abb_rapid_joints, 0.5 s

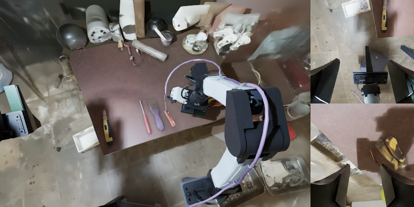R joints -8 110 60 -37 -3 -73, 310 -289 72, 6 5 -100, 90 -43 3, 54. L joints 10 84 109 -86 6 10, 274 257 406, 48 -3 -88, -3 -100 1, 87. Camera 93 -34 800, 37 -9 -93, -25 -97 0
T_ROB_R: MoveAbsJ [-8.2,110.2,60.1,-36.9,-3.4,-72.5], vmax, fine, tool0;
T_ROB_R: g_MoveTo 54.2;
T_ROB_L: MoveAbsJ [10.1,84.4,108.9,-86.3,6.1,10.2], vmax, fine, tool0;
T_ROB_L: g_MoveTo 86.6;

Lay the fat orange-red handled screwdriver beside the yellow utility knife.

T_ROB_R: MoveAbsJ [-19.9,110.9,65.2,-41.0,-4.2,-97.2], vmax, fine, tool0;
T_ROB_R: g_MoveTo 55.2;
T_ROB_L: g_MoveTo 86.9;
